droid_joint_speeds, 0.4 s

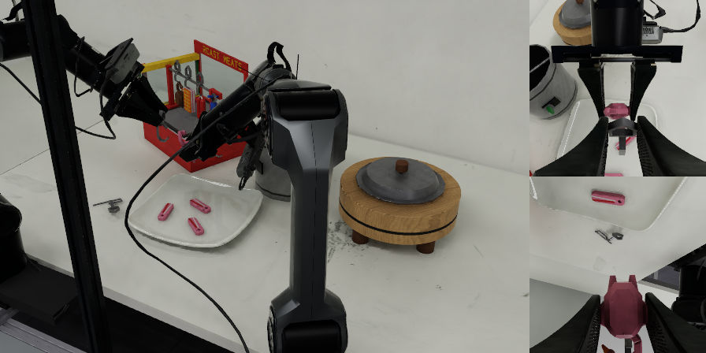R joints 37 100 -78 47 54 83, 256 62 199, -6 73 -69, -93 -29 -23, 32. L joints -19 60 -54 -42 55 76, 222 103 273, 36 -68 -64, -93 -28 -23, 21. Camera -546 -541 711, 76 42 -50, 49 -87 0

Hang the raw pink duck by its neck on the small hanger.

[0.02, -0.01, 0.00, -0.02, -0.01, 0.02, 1.00, 0.00, 0.00, 0.00, 0.00, 0.00, 0.00, 1.00]
